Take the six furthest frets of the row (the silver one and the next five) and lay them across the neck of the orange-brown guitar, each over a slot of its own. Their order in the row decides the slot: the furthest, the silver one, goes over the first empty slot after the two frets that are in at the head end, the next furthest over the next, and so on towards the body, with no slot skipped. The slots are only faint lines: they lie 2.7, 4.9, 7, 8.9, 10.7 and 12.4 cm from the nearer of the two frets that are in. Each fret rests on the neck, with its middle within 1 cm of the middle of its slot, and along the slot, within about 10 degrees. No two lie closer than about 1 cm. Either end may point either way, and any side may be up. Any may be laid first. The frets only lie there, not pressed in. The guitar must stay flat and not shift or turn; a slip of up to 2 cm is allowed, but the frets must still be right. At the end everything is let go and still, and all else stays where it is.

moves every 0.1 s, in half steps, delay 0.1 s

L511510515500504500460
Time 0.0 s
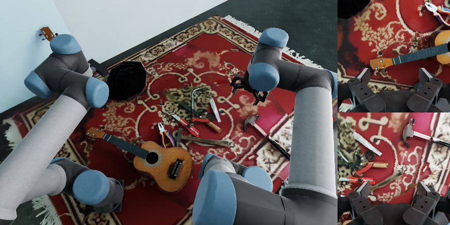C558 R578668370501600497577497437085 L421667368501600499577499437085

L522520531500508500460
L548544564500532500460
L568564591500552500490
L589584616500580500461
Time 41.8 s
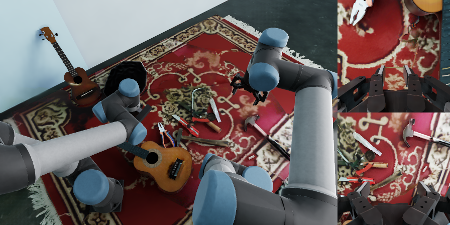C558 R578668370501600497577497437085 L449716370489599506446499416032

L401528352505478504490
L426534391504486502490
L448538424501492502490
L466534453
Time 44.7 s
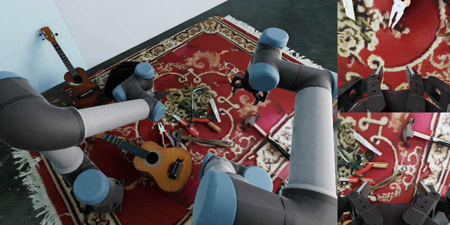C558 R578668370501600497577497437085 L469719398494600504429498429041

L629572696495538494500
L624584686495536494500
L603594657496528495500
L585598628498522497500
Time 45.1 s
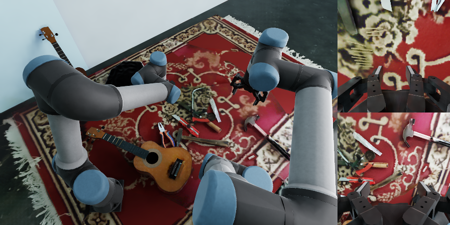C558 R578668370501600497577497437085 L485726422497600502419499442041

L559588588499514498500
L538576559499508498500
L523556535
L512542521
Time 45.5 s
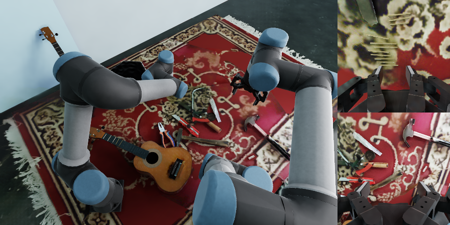C558 R578668370501600497577497437085 L493737434498600501415499447041

L507526513
L503516508
L502510506
L501506504
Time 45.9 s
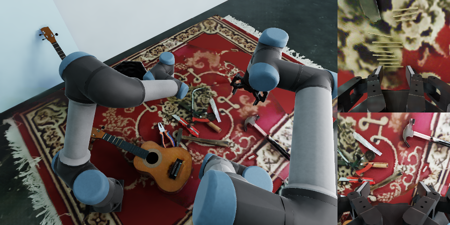C558 R578668370501600497577497437085 L494740435499600501415499448041

L501504504
L501502504
L501502502
hold
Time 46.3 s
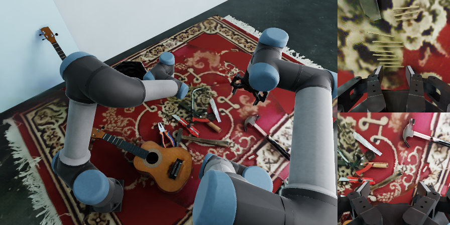C558 R578668370501600497577497437085 L494741436499600501415499448041

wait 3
L499502498500502500500
L499504498
L499508498
L498510497
L498510497
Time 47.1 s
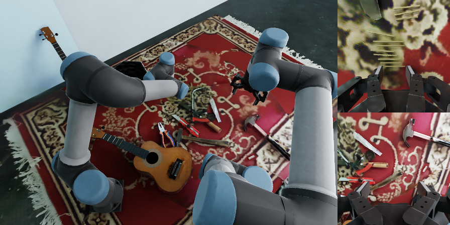C558 R578668370501600497577497437085 L494741436499600501414500449041

L498510497
L498508497498502501500
L498506497
L498506497
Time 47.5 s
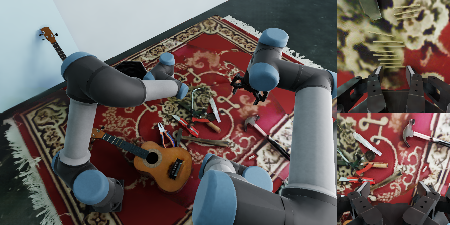C558 R578668370501600497577497437085 L494742436499600501414500449041

L498504497
L498504497
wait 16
L499502498502500499500
hold
hold
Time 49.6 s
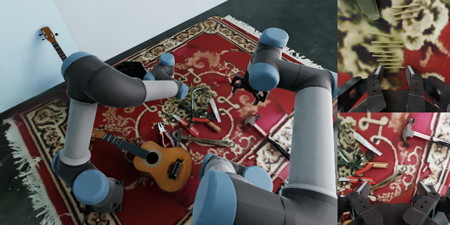C558 R578668370501600497577497437085 L494742436499600501414500450041

hold
hold
hold
hold
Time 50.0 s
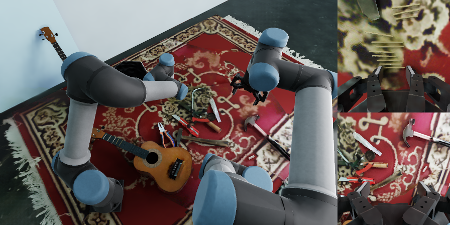C558 R578668370501600497577497437085 L494742436499600502414500450041

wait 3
L499502498500500500491
L499502498500500500491
L499502498500500500491
hold
L500500500
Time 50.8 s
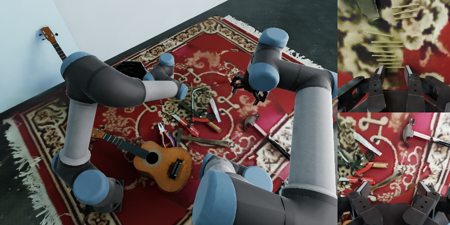C558 R578668370501600497577497437085 L494742436499600502414500450035

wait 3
L501498502
hold
L501496502
L501494502
L501494502
L501494502
L501494502
L501494502
L501494502
L501494502
L501494502
L501494502
L501492502
L501490502
L501486502
L501484502
L501484502
L502486503
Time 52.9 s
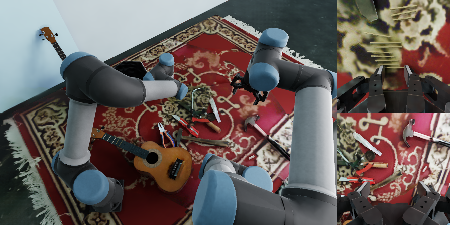C558 R578668370501600497577497437085 L493742435499600501414499450035

L504486505
L504488505
L504488505
L504488505
L502490503
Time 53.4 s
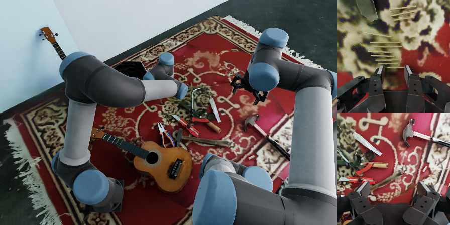C558 R578668370501600497577497437085 L493741435499600501414499450035

L502494503
hold
hold
hold
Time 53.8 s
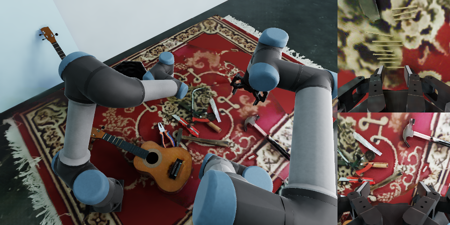C558 R578668370501600497577497437085 L494740436499600502414500450035

hold
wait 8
L494484492500498500465
L491464484500498500465
L467436447501490502465
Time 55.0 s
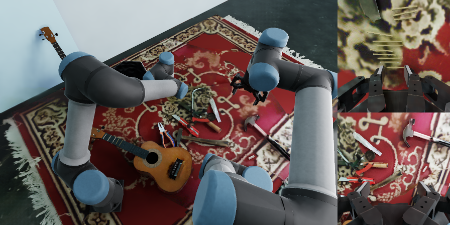C558 R578668370501600497577497437085 L493739435499600502414500449035

L447414413502486503490
L422406371504476505490
L403408341504470505490
L390418320505466506490
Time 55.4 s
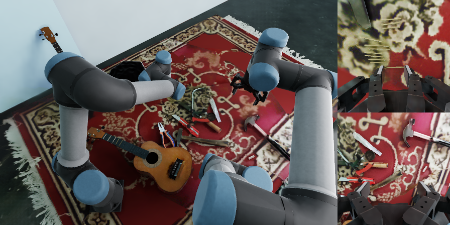C558 R578668370501600497577497437085 L488731427498600502417500445035

L383428306505462506490
L377440298506458508490
L374450295506456508490
L372460291507456507490
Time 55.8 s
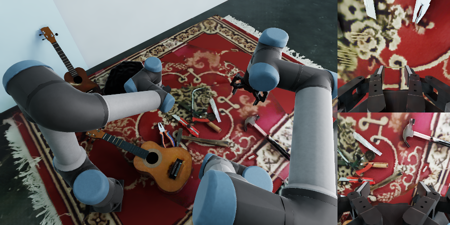C558 R578668370501600497577497437085 L475722405495600504426499432035

L371468290507456507490
L371478290507456507490
L370486288506458508490
L372498294506460508490
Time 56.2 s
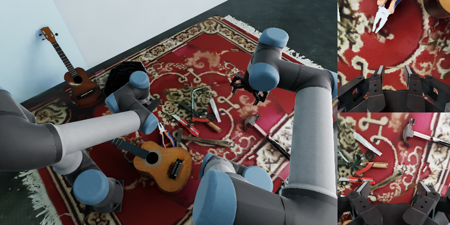C558 R578668370501600497577497437085 L458716377491599505442499418035

L375508299505464506490
L389522326504472505490
L405532351504480505490
L430540393502488503490
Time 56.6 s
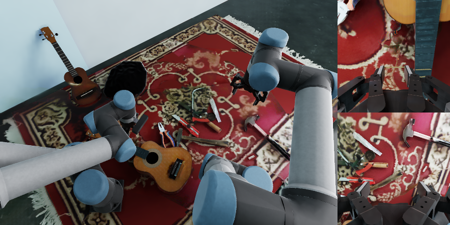C558 R578668370501600497577497437085 L446717356488599506453499412035

L451542425501492502490
L469536453
L480530472
L488522484
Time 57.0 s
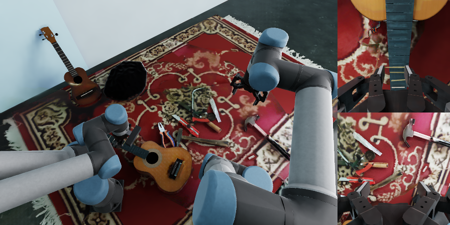C558 R578668370501600497577497437085 L439721346487599506457500410035

L493514490
L496508495
L498506497
L499504498
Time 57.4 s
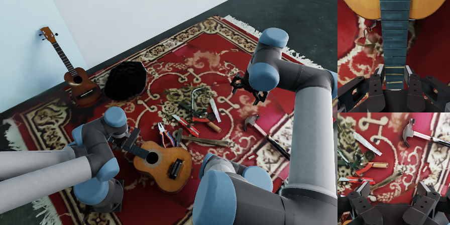C558 R578668370501600497577497437085 L438723344486599506458500409035

hold
hold
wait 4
L500498500500500500514
L500498500500500500506
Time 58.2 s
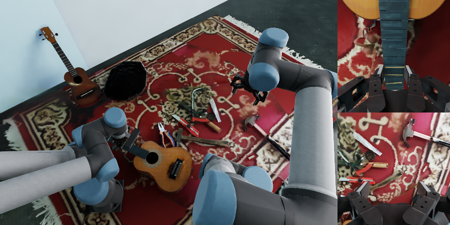C558 R578668370501600497577497437085 L438723344487599506458500409035

L508484511500502500506
L516470526500504500506
L545460569499510498506
L568456609499516498500
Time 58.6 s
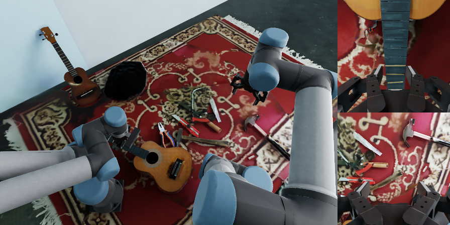C558 R578668370501600497577497437085 L439721346487599506457500410041

L595464649498522497500
L613474677496528495500
L624488696495534494500
L630500707495538494500
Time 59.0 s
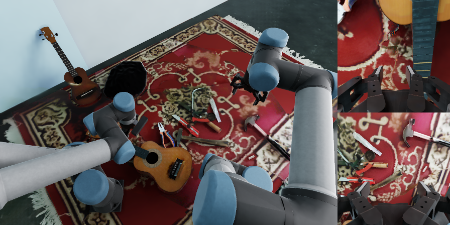C558 R578668370501600497577497437085 L449717360488599506449499414041

L631510713495542494500
L631520713494544492500
L631528713494544492500
L630536712494546492500
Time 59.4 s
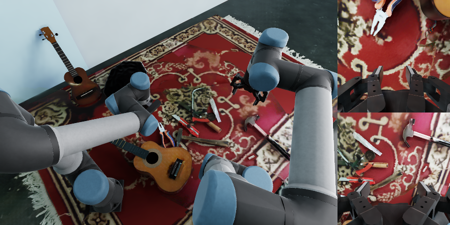C558 R578668370501600497577497437085 L465717384492600505435499424041

L629548710493544493500
L630556707493542493500
L624572699494538495500
L619584693495536494500
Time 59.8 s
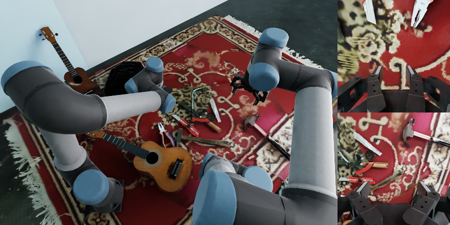C558 R578668370501600497577497437085 L480722409496600503422499437041

L599594661496528495500
L580598632498522497500
L554588592499514498500
L534576561499508498500
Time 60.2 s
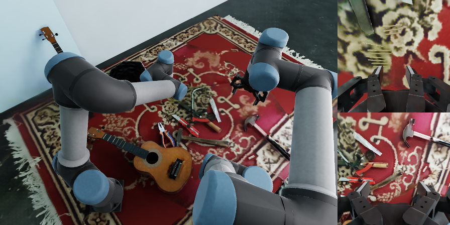C558 R578668370501600497577497437085 L493732429498600502415499448041

L520556538
L511542522
L505526514
L501516509
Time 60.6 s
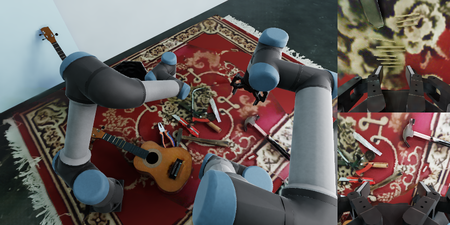C558 R578668370501600497577497437085 L496740434499600501413499450041

L499510506
L499506506
L499504506
L500504503
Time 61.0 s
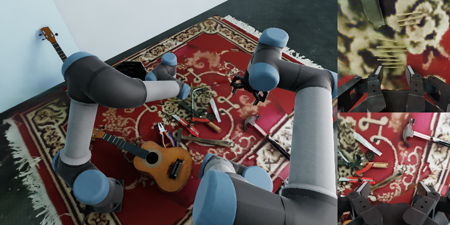C558 R578668370501600497577497437085 L497741435499600501413500450041

L500502503
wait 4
L500502500
L500504497
L500506497
L500508497
L500510497
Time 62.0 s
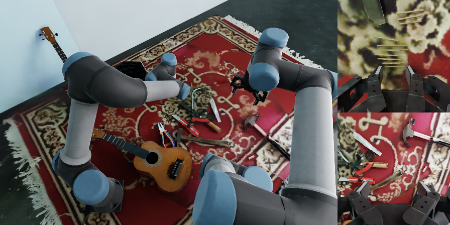C558 R578668370501600497577497437085 L497741435499600501413500450041

L499510498
L498510497
L498508497
L499506496
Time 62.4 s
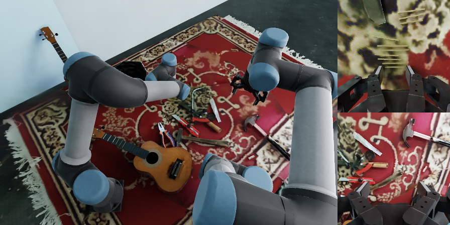C558 R578668370501600497577497437085 L497742436499600502413500450041

L499504496
L499504496
L498504497
L498504497
L498504497
L498502497
L498502497
L498502497
L498500497
L498500497
L499500496
L499500496498500501491
L498498497498500501491
L498500497498500501491
L498500497
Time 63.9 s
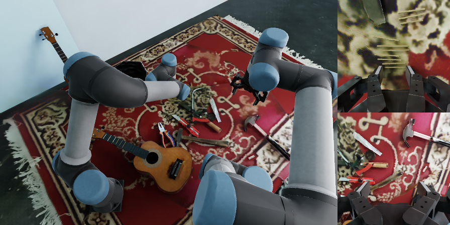C558 R578668370501600497577497437085 L497742435499600502413500450038

L499498496
L499498496
L499498496
L498498497
L498498497
L499498496
L499494496
L499490496
L495470489500500500466
L490450483501498502466
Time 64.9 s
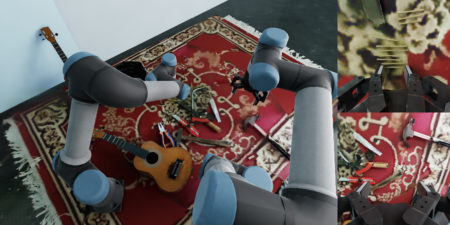C558 R578668370501600497577497437085 L496742435499600501414499450034

L470424448501492502466
L450404413502486503490
L425400372504478505490
L408402342506470505490
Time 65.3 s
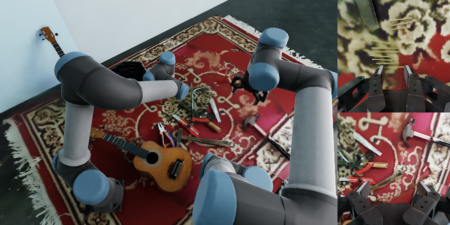C558 R578668370501600497577497437085 L493735430498600501415499447034

L395412320506464505490
L385422307507460507490
L381434300507458507490
L377444295507456507490
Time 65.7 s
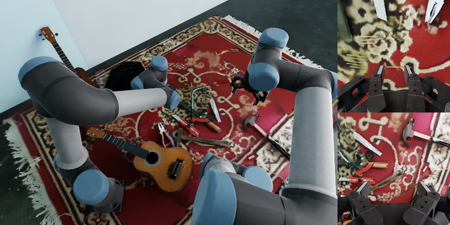C558 R578668370501600497577497437085 L482724410495600503423498436034

L376454294507456507490
L375462292507454507490
L375472292507456507490
L374480290507458507490
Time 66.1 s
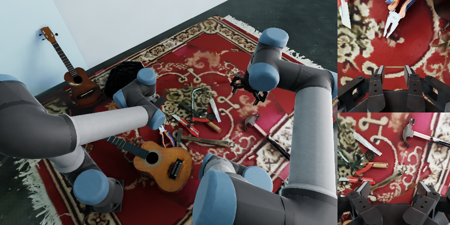C558 R578668370501600497577497437085 L465717382491599505438498421034

L374492295507462507490
L378502300506464505490
L392516326505472504490
L408528352505478504490
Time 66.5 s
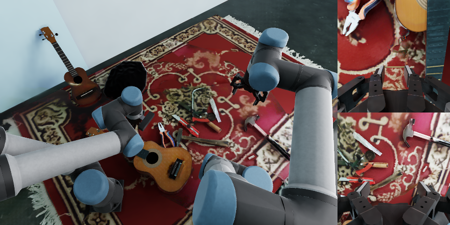C558 R578668370501600497577497437085 L451716357488599506452499412034

L430534393504486502490
L451538425503492500490
L470534455
L481528474
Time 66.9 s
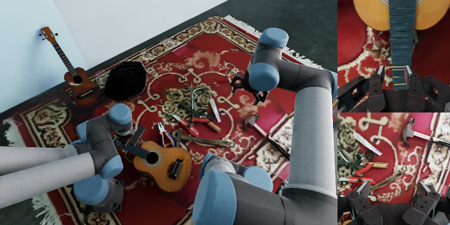C558 R578668370501600497577497437085 L443719345487599506457500410034

L491518487
L495510494
L498504497
hold
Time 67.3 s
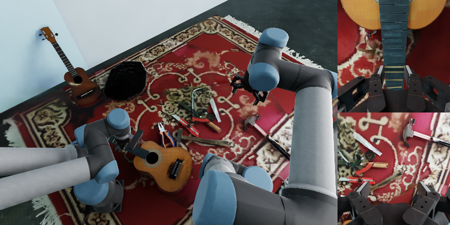C558 R578668370501600497577497437085 L442722343486599506457500410034

hold
hold
hold
hold
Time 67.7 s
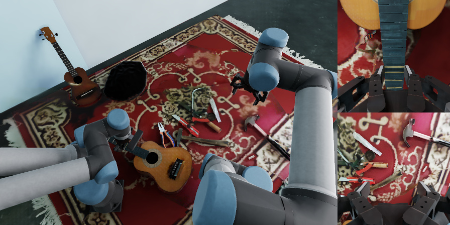C558 R578668370501600497577497437085 L442722342487599507457500410034

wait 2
L500502500
L503504500
L503506500
L503506500
L503504500498500501514
L503502500500500500510
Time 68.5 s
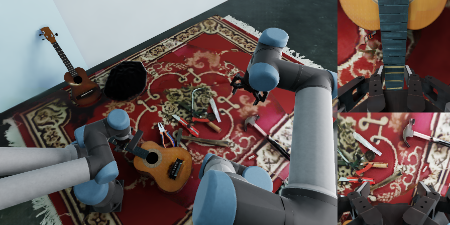C558 R578668370501600497577497437085 L442723342487599506457500410034

L509488513500500500510
L517472527500502500510
L543462570499508498509
L567456610498514497500
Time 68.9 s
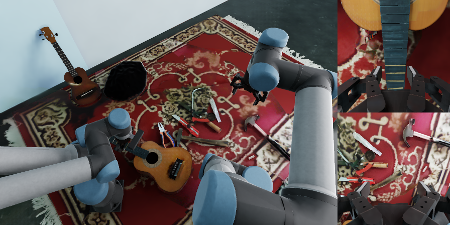C558 R578668370501600497577497437085 L443722343486599506457500410045

L593462650496522495500
L610472680496530495500
L621486699495534494500
L625498708495538494500
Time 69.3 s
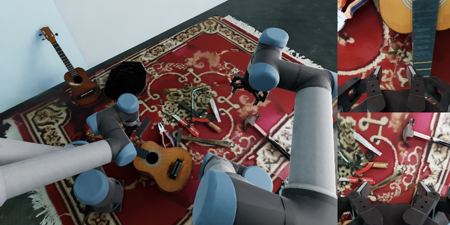C558 R578668370501600497577497437085 L454717361488599505448499415044

L627510714494542492500
L628518716494544492500
L627526714494544492500
L627534714494544492500
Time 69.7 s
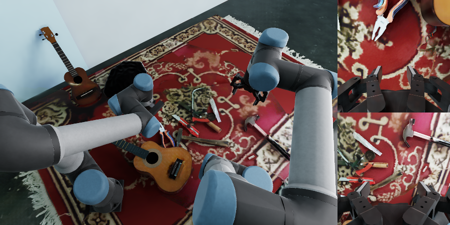C558 R578668370501600497577497437085 L468718383492600504436498423044

L625544711494542492500
L624554709494542492500
L618568701495538494500
L613580695497536492500
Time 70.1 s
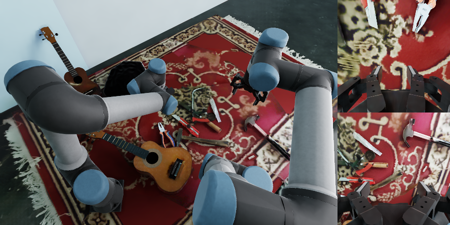C558 R578668370501600497577497437085 L483723408495600503423498436044

L594588661498528494500
L576592633498522494500
L552582593499514496500
L534570561499508498500
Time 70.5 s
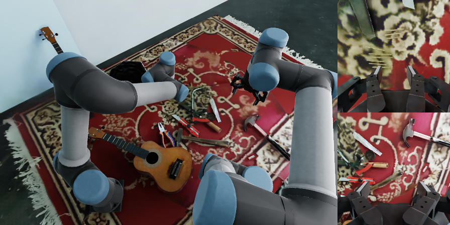C558 R578668370501600497577497437085 L495733427498600501415499447044

L520552538
L511536522
L505522514
L501512509
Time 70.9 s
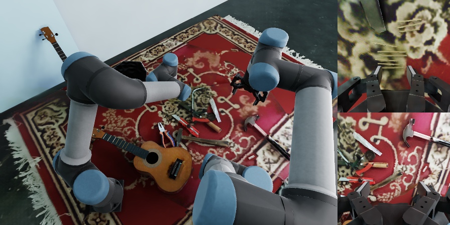C558 R578668370501600497577497437085 L498740433498600501414499449044

L500504507
L500500507
L500498507
L501498504
